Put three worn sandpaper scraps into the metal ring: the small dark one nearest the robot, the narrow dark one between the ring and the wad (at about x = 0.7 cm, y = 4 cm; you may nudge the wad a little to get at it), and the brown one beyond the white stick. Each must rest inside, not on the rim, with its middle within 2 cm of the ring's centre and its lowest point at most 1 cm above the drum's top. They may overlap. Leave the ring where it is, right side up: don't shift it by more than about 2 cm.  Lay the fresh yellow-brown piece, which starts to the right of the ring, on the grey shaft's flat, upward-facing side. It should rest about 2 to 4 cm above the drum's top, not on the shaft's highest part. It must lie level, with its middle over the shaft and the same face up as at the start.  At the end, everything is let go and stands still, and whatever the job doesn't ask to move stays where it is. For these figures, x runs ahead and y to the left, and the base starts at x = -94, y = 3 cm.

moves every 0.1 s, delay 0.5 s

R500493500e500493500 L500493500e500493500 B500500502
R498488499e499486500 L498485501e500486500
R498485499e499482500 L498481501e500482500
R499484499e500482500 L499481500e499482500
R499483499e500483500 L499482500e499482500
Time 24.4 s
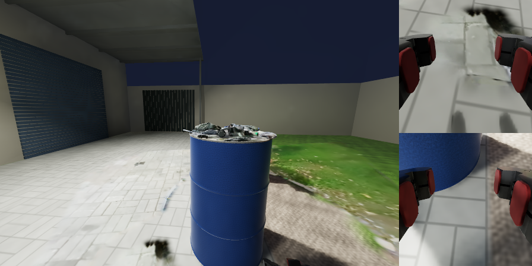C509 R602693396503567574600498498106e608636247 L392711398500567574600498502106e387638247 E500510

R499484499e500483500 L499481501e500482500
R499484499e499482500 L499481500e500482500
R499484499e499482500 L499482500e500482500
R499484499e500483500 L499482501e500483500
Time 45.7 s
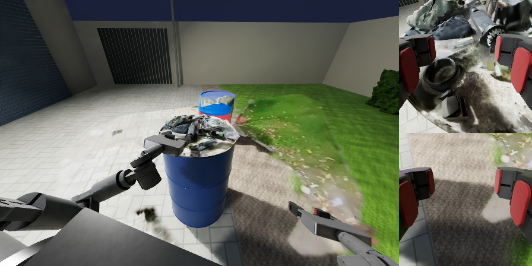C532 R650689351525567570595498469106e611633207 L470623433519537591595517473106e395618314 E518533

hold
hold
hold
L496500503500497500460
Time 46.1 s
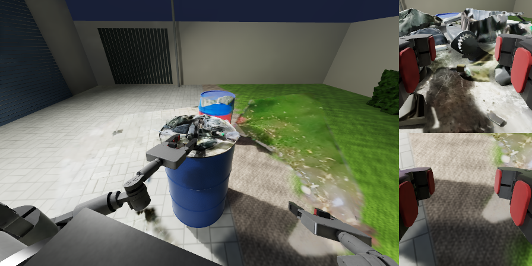C532 R650689351525567570595498469106e611633207 L480624430536518591592505462106e382624299 E518533

L493501506500494500460
L496505505500496500484
L500507504500499500486
L501508503500500500510
L501507503
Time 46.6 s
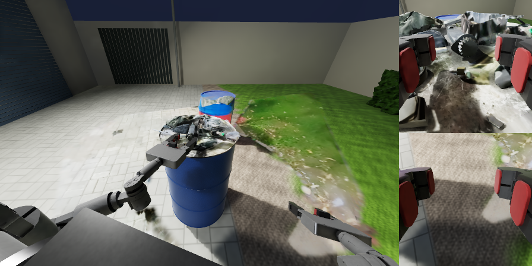C532 R650689351525567570595498469106e611633207 L479624431535518592593505464062e384625298 E518533

L501507501
L501507500
L500505500500500500505
L500503500
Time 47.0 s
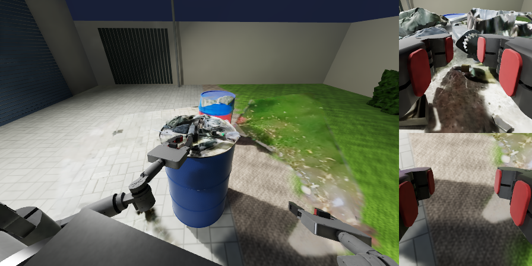C532 R650689351525567570595498469106e611633207 L479626433531518593594505467047e387626297 E518533

L500503500
L500503500
L500503500500500500506
L500503500
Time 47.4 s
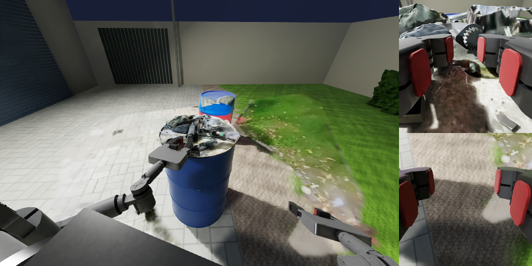C532 R650689351525567570595498469106e611633207 L479629433531518593594505467050e387627297 E518533

L500504500
L500504500
L500504500
L500504500
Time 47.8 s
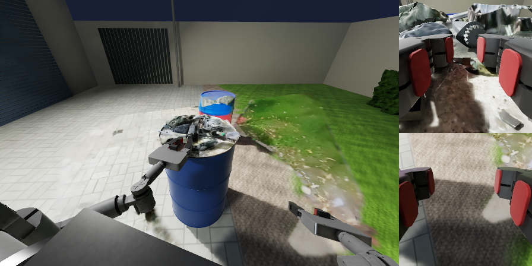C532 R650689351525567570595498469106e611633207 L479630433531517593594505467050e387627296 E518533

L500504499
L499503499
L499502500
hold
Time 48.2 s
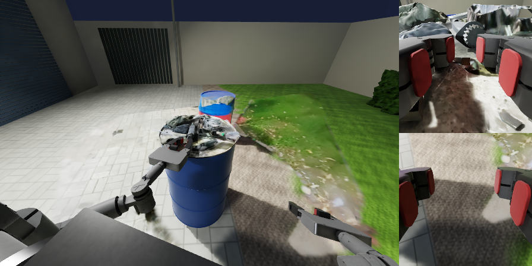C532 R650689351525567570595498469106e611633207 L479630434531516593594505467047e387627295 E518533

L500502499
L500503499
L500503500
L500502500
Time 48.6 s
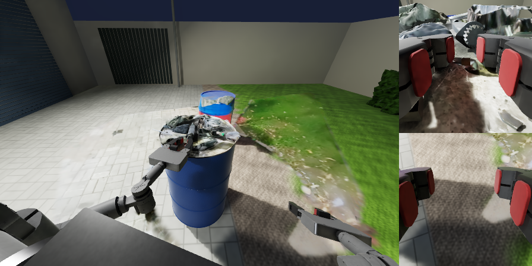C532 R650689351525567570595498469106e611633207 L479630434531516594594505467047e387627295 E518533

hold
L500502499
L500502499
L500503500
L500503500
L500502499
L500502499
L500502500
L499502499
L498503497
L498503497
L498502497
L498503496
L499503496
L500502498
L500502499
L499502499
L500503499
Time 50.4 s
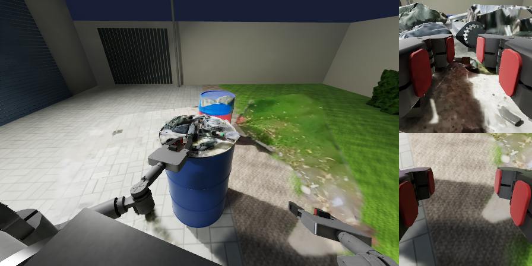C532 R650689351525567570595498469106e611633207 L478630433531516594594505467047e386628294 E518533

L500502500
hold
L500503499
L500502499
L500502500
L500503500
L500502499
L500502499
L500502500
L500502500500500500460
L500503499500500500460
L500502499499500500494
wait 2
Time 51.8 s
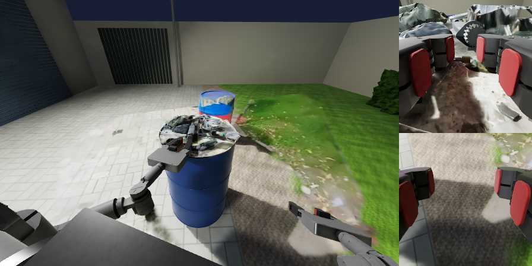C532 R650689351525567570595498469106e611633207 L478630432531516594594505468047e386628294 E518533

hold
hold
hold
hold
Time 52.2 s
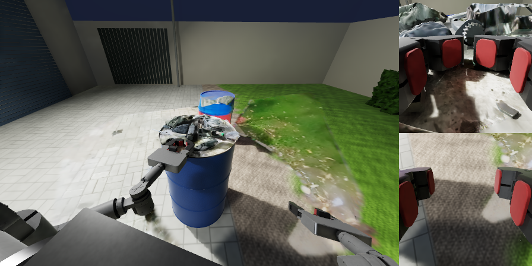C532 R650689351525567570595498468106e611633207 L478631432532516593594506467002e386628294 E518533

hold
L500500500
L500498500
L499497500
L500495500
L500491500
L500488500
L500484501499500500498
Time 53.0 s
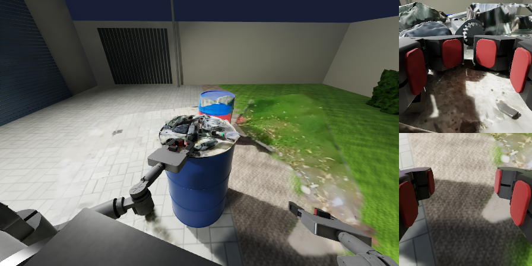C532 R650689351525567570595498469106e611633207 L478631432531517593594506467002e386628294 E518533

L500479502498500501498
L506476511495498502498
L511475520493497502498
L514476525493497501498
